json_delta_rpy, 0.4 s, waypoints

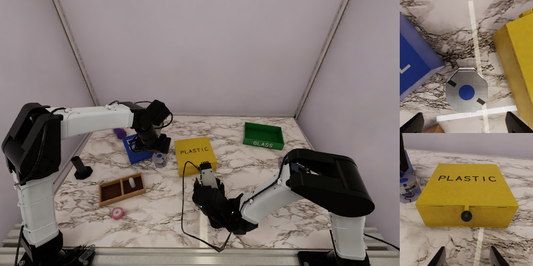R 254 -20 65, 93 23 -29, 24 -97 2, 46. L 371 170 94, 33 -5 -94, -13 -99 0, 83. Camera -163 4 643, 76 -1 -65, 0 -100 2

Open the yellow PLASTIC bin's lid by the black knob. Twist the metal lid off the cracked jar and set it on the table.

{"right": {"position": {"x": 7.2, "y": 3.8, "z": 9.8}, "rotation": {"roll": 1.6, "pitch": -1.1, "yaw": -1.5}, "grip": 0.48}, "left": {"position": {"x": -0.1, "y": 0.1, "z": -0.2}, "rotation": {"roll": -0.3, "pitch": 0.2, "yaw": -0.3}, "grip": 0.87}}
